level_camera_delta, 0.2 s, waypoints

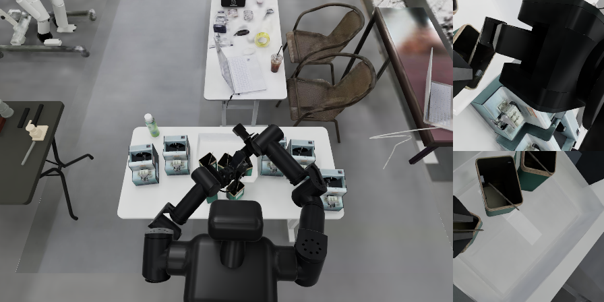R 78 1241 667, -27 93 26, 71 0 71, 13. L 85 1258 603, 52 62 59, 75 0 -66, 0. Camera 1426, -1 88 48, 100 1 0

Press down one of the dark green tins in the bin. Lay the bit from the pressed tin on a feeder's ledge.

R502499502500500499499 L501498501500500500500
